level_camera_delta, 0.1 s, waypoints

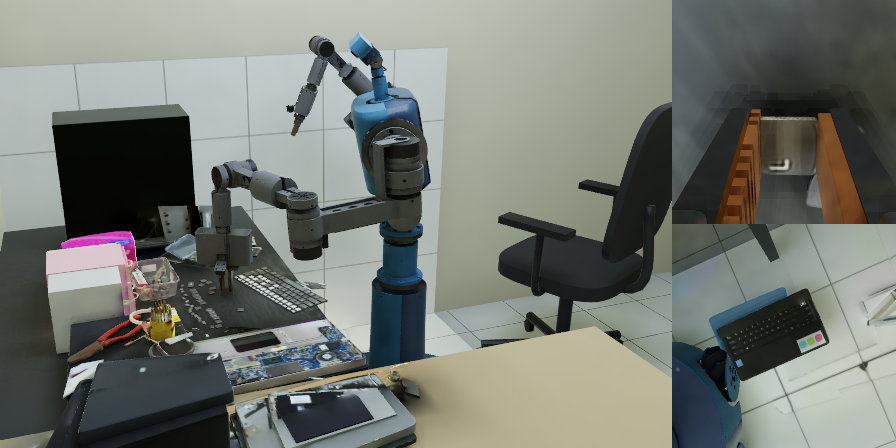R -139 560 2464, -36 93 -7, 5 9 99, 68. L -281 795 1717, 0 100 1, -99 0 12, 13. Base. Camera 819, 0 34 94, 100 0 0

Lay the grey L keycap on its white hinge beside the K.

R500500500500500500500 L513500510500525500496 B500500500
